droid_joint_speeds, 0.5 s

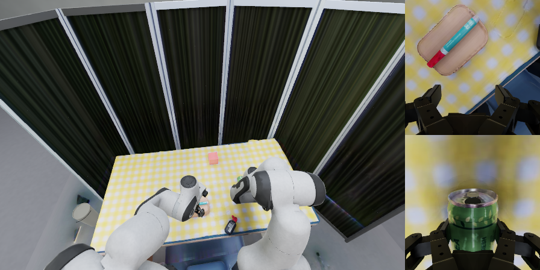R joints -10 16 4 -153 -5 179 135, 444 -291 28, 16 -1 -99, 3 100 0, 54. L joints -17 -21 -20 -163 -12 142 -31, 288 47 160, -1 0 -100, -65 -76 0, 76. Camera -71 -7 1138, 70 -2 -72, -7 -100 -3

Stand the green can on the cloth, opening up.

[-0.13, -0.27, 0.16, -0.04, 0.11, -0.23, -0.08, 0.36, 0.00, 0.00, -0.01, 0.00, 0.00, 0.00, 0.00, 0.10]
